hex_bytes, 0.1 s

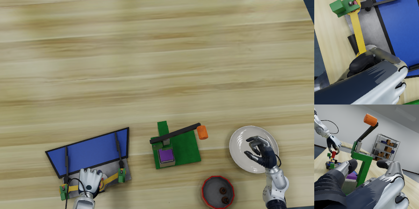R 271 809 231, -95 -27 12, 21 -32 92, 29, tips 12 74 136, 13 115 135, -1 78 86, -15 79 84, -29 84 78. L -234 908 139, -16 98 8, 10 -7 99, 25, tips -5 81 132, -8 119 132, 4 82 83, 18 84 81, 32 88 73. Camera 1030, -2 90 43, 100 2 0

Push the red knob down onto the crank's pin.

800800800800800800AD98008008008008008008008008008008008008008008007FE7FE8167FF7F980FFFF800800800800800800800800800800800800800800800
